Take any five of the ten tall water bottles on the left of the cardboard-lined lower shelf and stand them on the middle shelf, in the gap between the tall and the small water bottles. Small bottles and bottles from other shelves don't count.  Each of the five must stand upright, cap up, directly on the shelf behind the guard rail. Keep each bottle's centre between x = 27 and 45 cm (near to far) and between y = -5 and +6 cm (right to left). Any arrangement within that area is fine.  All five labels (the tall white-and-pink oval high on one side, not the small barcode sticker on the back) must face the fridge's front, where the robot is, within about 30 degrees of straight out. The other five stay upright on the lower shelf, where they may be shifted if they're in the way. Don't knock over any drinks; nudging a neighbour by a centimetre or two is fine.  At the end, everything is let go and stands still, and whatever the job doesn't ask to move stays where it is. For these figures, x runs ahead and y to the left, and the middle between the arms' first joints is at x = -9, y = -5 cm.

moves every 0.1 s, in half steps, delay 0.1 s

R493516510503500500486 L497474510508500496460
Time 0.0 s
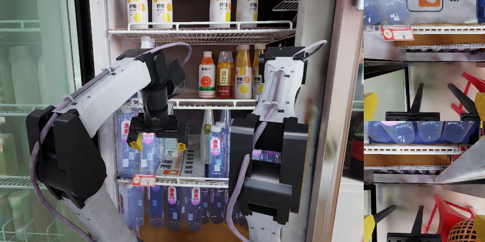C514 R551561402500588548600501497094 L482561407502589546600500496094

R484530521507500498486 L494448521516500492460
R476546532510500497494 L489420527526500489460
R471550531512502497500 L488402529532500487460
R476546525510506497500 L489408524531502489460
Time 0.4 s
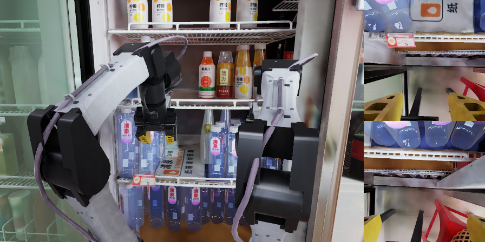C514 R547568408499585552600500502080 L481553410504585553600497498023

R476550525510508497500 L488408523530502490477
R474556531512508497500 L486408519532502491500
R471562531512510497500 L484404518533502493500
R473564529512510497500 L482402511535502494500
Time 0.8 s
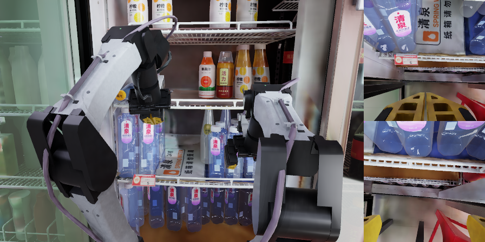C514 R541578413500581558600498503080 L478541413506576565600493498000

R473564529512512497500 L481402508535502497500
R474564528512512497500 L480402507537504498500
R472566527515512496500 L480404503537502501500
R472566527515512496500 L480404497536502502500
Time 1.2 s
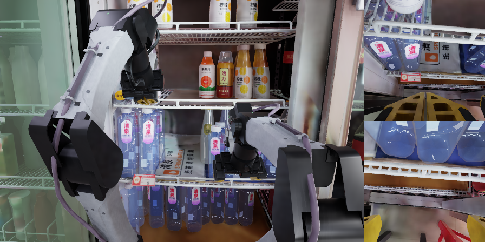C514 R534590419501576565600497503080 L474528415507564577600492498000

R472564524515512496500 L479406494535502504500
R473564522516512495500 L479410492535502504500
R473566519516512495500 L482416487534502505500
R474566518516512495500 L485422484531502506500
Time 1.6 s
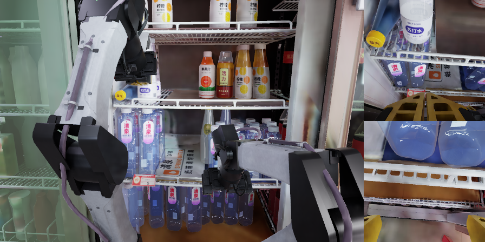C514 R527601423501569573600496502080 L470515414505551586600493498000

R474568515516512495500 L486428482528502506500
R473570512516512495500 L488434486527502508500
R480560507514512495500 L492444487522502507500
R481562506514512495500 L494452488520502507500
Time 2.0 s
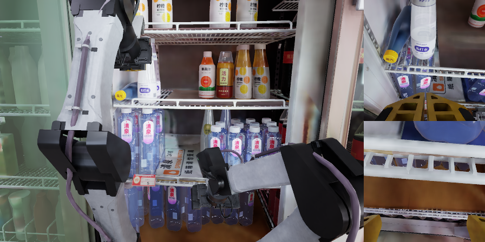C514 R520614426503562578600494501080 L468507412503540591600496498000

R475562506516512495500 L494456488518500506500
R486546502511512496500 L496466489515500504500
R493546500509512494500 L496472492510500503500
R486540509517512498500 L498478493509500502500
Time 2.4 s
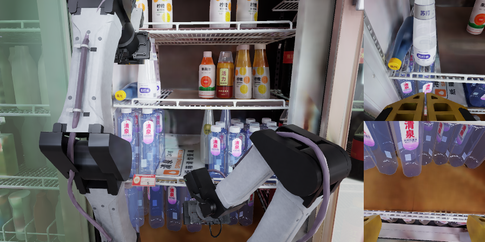C514 R515622428504556583600494499080 L467504411502537593600498498000

R480552510515510496500 L498480493509502502500
R487560508511510496500 L499484492507502500500
R488554519512510497500 L500484493507502500500
R488550526512508497500 L503484492507502500500
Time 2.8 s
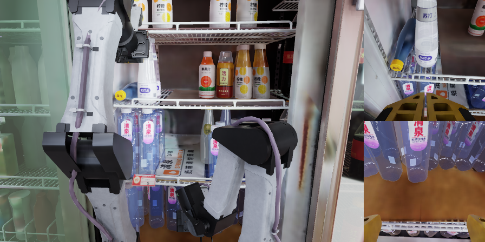C514 R510631431505548588600495497080 L467504411502536593600498498000

R488546539512506497500 L500484493507502500500
R483538555515506496500 L500484493507502500500
R485528574518504499500 L500484493507502500500
R492524577516502499500 L503484492507502500500
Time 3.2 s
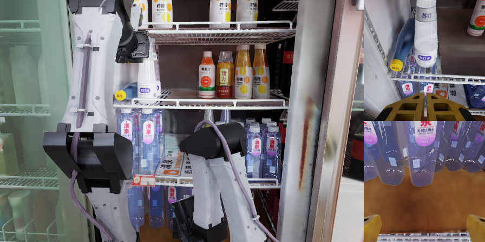C514 R506639438505541591600497495080 L467504411502536593600498498000

R501520571512502497500 L500484493507500500500
R497512548508498499500 L500484493506500502500
R493508540508496499500 L500484493506500502500
R494506538507496500500 L500484493507500500500
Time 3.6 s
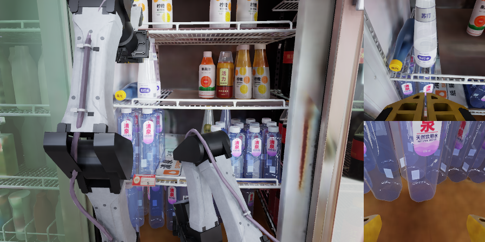C514 R506642446507536593600497494080 L467503411503536593600498497000

R497508540507496500500 L499484492507500500500
R497506538507496500500 L497484490507498500500
R496504532507496500500 L499484492507500500500
R495502524 L499484492507500500500
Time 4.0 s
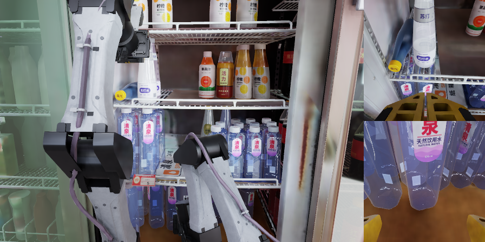C514 R507644451506534594600498495080 L467503412503536593600498497000

R498502523 L499484492507500500500
R496502525 L497484490506498502500
R498502529506498502500 L499484492506498502500
R498502526508498503500 L499484492507498500500
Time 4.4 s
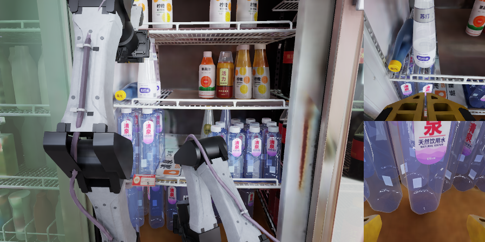C514 R506644453505533594600498495080 L467503411503536593600498497000

R498502519 L496486492507498500500
R499502514 L496486492507498500500
R498498513 L498486493507500500500
R498498513 L496488495
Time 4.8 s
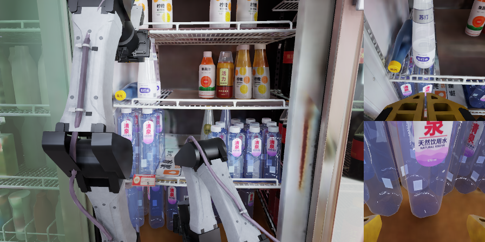C514 R506645454504532595600499496080 L468503412503536593600499497000

R499498512 L496490495
R499498512 L499490494
R499496512 L499490494
R499498512 L499490494
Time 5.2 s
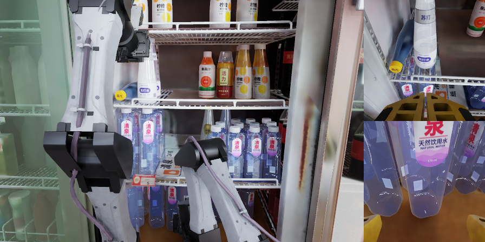C514 R506645454504532595600499496080 L467503412503536593600498498000

R499498512 L501490496
R499498512 L501490496
R499496512 L501490496
R499496512 L501490496
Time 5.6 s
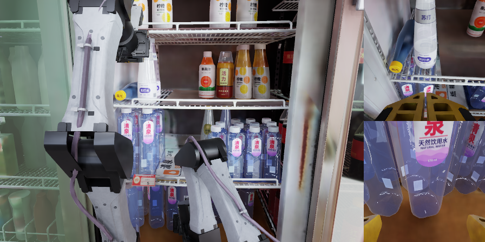C514 R506645455504531595600499496080 L467503412503536593600498498000

R498498509 L501490496
R500498507 L499490494
R500498507 L499490494
R500498507 L501490496
R500498507 L501490496
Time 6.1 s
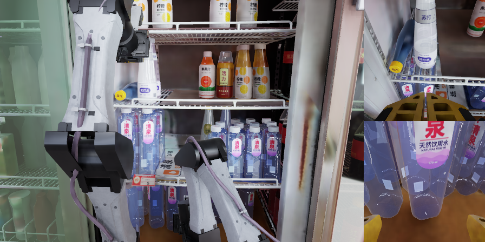C514 R506645455504531595600499496080 L467503412503536593600498498000

R500498507 L501490496
R500498507 L502490494
R501500506 L502490494
L499490494
L499490494
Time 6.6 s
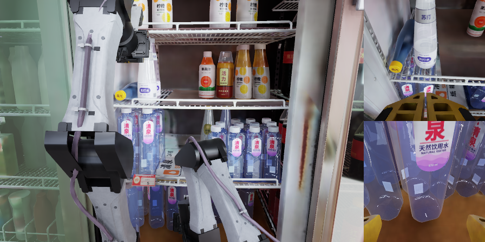C514 R506645456504530595600499496080 L467503412503536593600498498000

L499490494
L500490493
L500488493
L500488493
R502500521503500500490 L500488493
R503500540506500499490 L500488493
R503498555507500498495 L500488493
R503500552507500498500 L500488493
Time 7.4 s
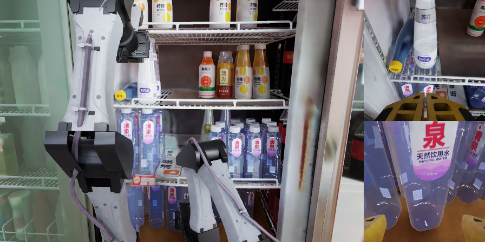C514 R507644462505527596600500495071 L467503412503536593600498498000

R500502540 L500488493
R501508531502498497500 L500488493
R505508526502496497500 L500488493
R506506525504498498500 L500488493
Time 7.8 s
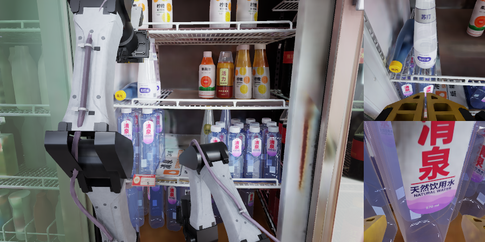C514 R508645468506523597600499494071 L467503412503536593600498498000

R504502521506498499500 L500488493
R500500517506498499500 L500488493
R499502512 L500488493
R500502510504498498500 L500488493
